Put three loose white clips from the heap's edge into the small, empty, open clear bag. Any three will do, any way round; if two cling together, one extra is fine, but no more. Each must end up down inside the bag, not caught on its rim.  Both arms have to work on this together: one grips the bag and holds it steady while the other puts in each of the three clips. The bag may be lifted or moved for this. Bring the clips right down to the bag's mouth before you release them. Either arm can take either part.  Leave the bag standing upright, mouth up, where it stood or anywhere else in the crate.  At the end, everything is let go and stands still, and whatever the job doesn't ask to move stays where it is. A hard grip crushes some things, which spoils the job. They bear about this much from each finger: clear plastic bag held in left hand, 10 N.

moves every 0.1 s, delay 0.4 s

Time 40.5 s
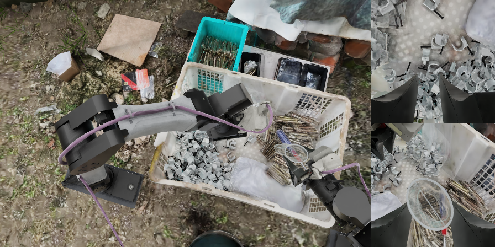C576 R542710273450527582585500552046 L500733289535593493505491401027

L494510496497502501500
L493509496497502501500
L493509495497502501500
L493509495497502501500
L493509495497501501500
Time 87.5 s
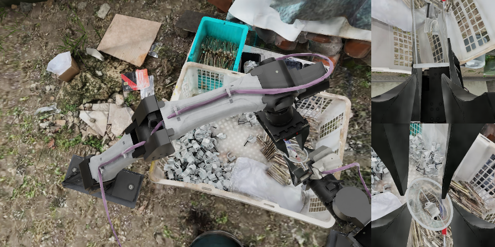C576 R542710273450527582585500552046 L540701273524591465589495545034

L464494509522544487500
L463493513523545486500
L464492517524545485500
L465492518525545485500
L464493518525545485500
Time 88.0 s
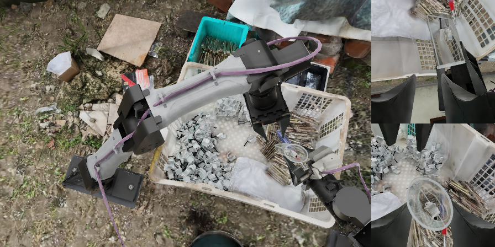C576 R542710273450527582585500552046 L529700280522592466597483516034

L464494518524545486500
L464495518524545487500
L467496519525545487495
L468497519525545487495
L471498518524546488500
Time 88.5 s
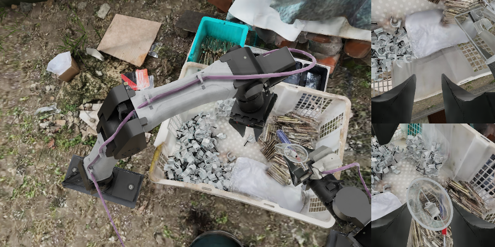C576 R542710273450527582585500552046 L516704282520595475586471459034

L473499517524546489500
L476506516522541489500
L476512515520536491500
L480535511514525496500
L484556509509515500500
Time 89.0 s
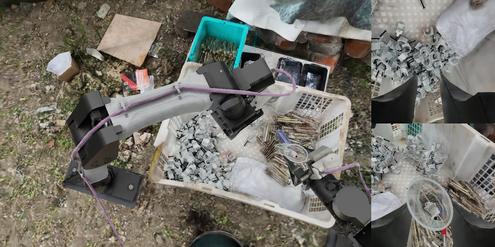C576 R542710273450527582585500552046 L504710285524596484546475415030

L490560507505508503500
L493560506503504505500
L497545507503502503500
L501531508503501502500
L502516508503501501500
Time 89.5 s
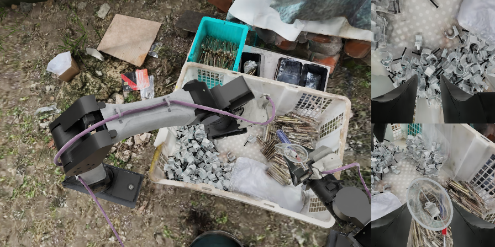C576 R542710273450527582585500552046 L498726287529595490512486402030

L503510508503501500500
L503503508504501499500
L502500508504501500500
L500499507503500500500
L500499507503500500500
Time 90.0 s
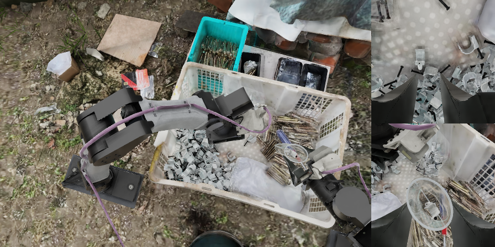C576 R542710273450527582585500552046 L497743287525596489510486402030

L500499507503500500500
L500498507503500500500
L500498507503500500500
L500499506
L500499506
L500498506
L499498505
L499499505
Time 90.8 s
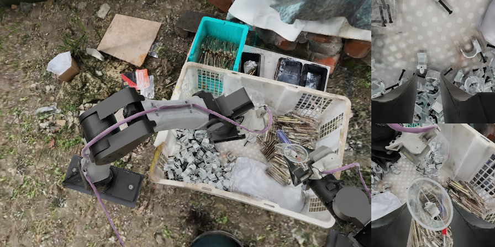C576 R542710273450527582585500552046 L498744288526596490510487401030

L499499505
L499499505
L499498505
L499498505
L500498505
L500498505
L500498504
L500498504
L501502506
L502505507503501500500
L503510507503501500500
L502512507
L501512506
L501512505
L500511504
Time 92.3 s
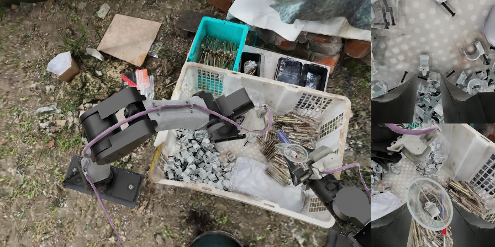C576 R542710273450527582585500552046 L498745289526596491510488401030

L499510503
L497507503
L496505503
L496505503
L496505503
